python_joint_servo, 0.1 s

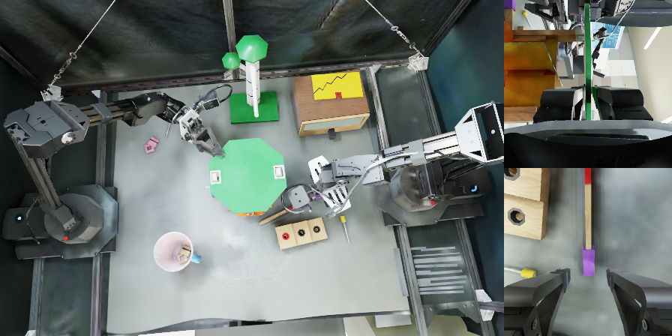R joints -3 -6 47 -2 48 -20, 17 -220 47, 2 1 -100, 94 34 2, 41. L joints 44 23 24 -92 89 47, 101 53 196, -70 -71 3, 2 3 100, 6. Camera -184 -12 1019, 28 -1 -96, -9 -100 -1
right.servo_j([-0.051, -0.110, 0.821, -0.040, 0.837, -0.356])
right.gripper.move(0.041)
left.servo_j([0.773, 0.400, 0.424, -1.608, 1.555, 0.819])
left.gripper.move(0.006)

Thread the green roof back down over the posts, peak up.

right.gripper.move(0.042)
left.servo_j([0.777, 0.418, 0.431, -1.609, 1.555, 0.838])
left.gripper.move(0.000)
